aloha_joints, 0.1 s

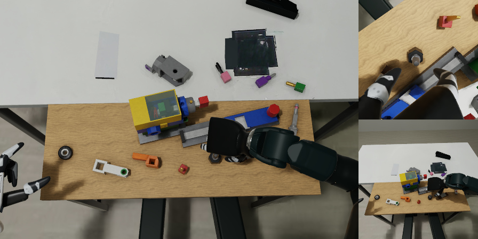R joints -58 -39 55 -15 -37 -9 43, 381 -53 88, 1 6 -100, 48 88 6, 48, tips 10 62 189, 25 127 188, 7 87 132, -14 98 127, -34 112 121. L joints 19 55 7 -21 -1 -18 25, 322 350 229, 57 -82 0, 69 48 54, 80, tips 7 79 193, -5 159 194, 15 94 146, 37 102 140, 57 114 131. Camera 180 39 1017, 29 0 -96, 1 -100 0
[0.325, 0.969, 0.128, -0.368, -0.014, -0.317, 0.431, 0.80, 0.007, 0.079, 0.193, -0.005, 0.159, 0.194, 0.015, 0.094, 0.146, 0.037, 0.102, 0.140, 0.057, 0.114, 0.131, -1.007, -0.688, 0.954, -0.253, -0.645, -0.159, 0.753, 0.49, 0.010, 0.062, 0.189, 0.025, 0.127, 0.188, 0.007, 0.087, 0.132, -0.014, 0.098, 0.127, -0.034, 0.112, 0.121]

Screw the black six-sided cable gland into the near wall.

[0.325, 0.969, 0.128, -0.368, -0.014, -0.317, 0.431, 0.85, 0.007, 0.080, 0.193, -0.004, 0.158, 0.194, 0.015, 0.094, 0.146, 0.037, 0.102, 0.140, 0.057, 0.114, 0.131, -0.996, -0.692, 1.003, -0.238, -0.680, -0.161, 0.702, 0.49, 0.010, 0.062, 0.189, 0.025, 0.127, 0.188, 0.007, 0.087, 0.132, -0.014, 0.098, 0.127, -0.034, 0.112, 0.121]
